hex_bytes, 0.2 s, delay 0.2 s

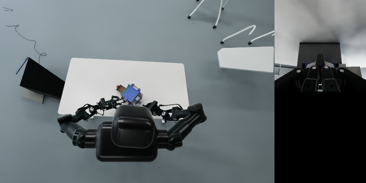R 73 1215 264, -56 71 44, -62 0 -79, 3. L -108 1166 301, 90 25 36, 37 0 -93, 29. Camera 1283, 1 95 31, 100 -1 0

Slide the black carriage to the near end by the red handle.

800800800800800800F707E683976D7FB80D803ADC
